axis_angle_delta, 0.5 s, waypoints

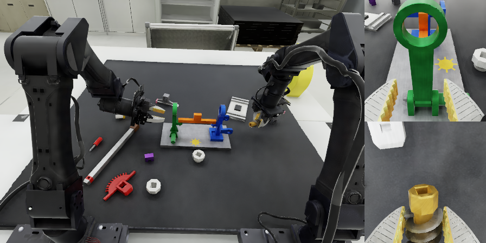R 397 -254 57, 5 6 -100, -92 -38 -7, 27. L 360 107 101, 3 -96 -26, -100 -2 -1, 35. Camera -155 38 522, 76 -1 -65, 2 -100 4

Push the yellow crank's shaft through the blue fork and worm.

right position: -1.9 4.1 1.0; rotation: 0.58 -0.08 0.81 35.8; gripper: 0.0
left position: 0.0 0.0 0.0; rotation: -0.58 -0.81 -0.08 0.1; gripper: 3.7
